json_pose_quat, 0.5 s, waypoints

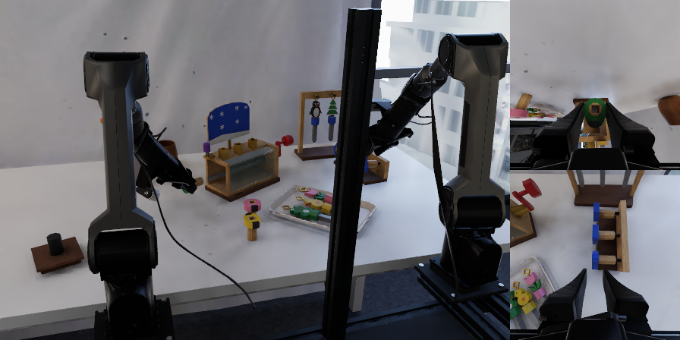R 433 -332 109, 49 16 -85, 15 -98 -10, 26. L 423 182 59, 36 -52 -77, 85 53 4, 35. Camera -578 232 528, 90 -20 -40, -22 -98 0
{"right": {"position": [0.433, -0.332, 0.109], "rotation": [0.068, -0.961, -0.059, -0.262], "gripper": 0.026}, "left": {"position": [0.423, 0.182, 0.059], "rotation": [0.304, 0.461, 0.821, -0.146], "gripper": 0.035}}

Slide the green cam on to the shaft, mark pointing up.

{"right": {"gripper": 0.027}, "left": {"position": [0.420, 0.177, 0.060], "rotation": [0.305, 0.462, 0.818, -0.156], "gripper": 0.000}}
